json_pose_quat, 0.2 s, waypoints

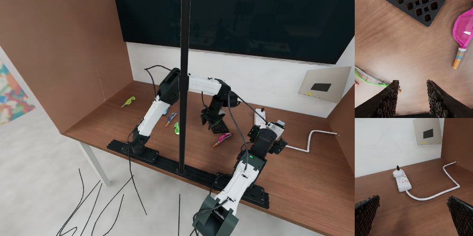R 232 -331 176, 94 -33 -12, -34 -93 -12, 91. L 266 -41 98, 1 17 -99, -48 -86 -16, 41. Camera -390 -125 675, 72 29 -63, 38 -93 0
{"right": {"position": [0.232, -0.331, 0.176], "rotation": [0.071, 0.729, -0.169, 0.660], "gripper": 0.091}, "left": {"position": [0.266, -0.041, 0.098], "rotation": [0.085, -0.964, 0.250, 0.015], "gripper": 0.041}}

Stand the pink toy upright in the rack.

{"right": {"rotation": [0.071, 0.728, -0.169, 0.660]}, "left": {"position": [0.247, -0.096, 0.073], "rotation": [0.037, -0.953, 0.289, 0.086], "gripper": 0.040}}
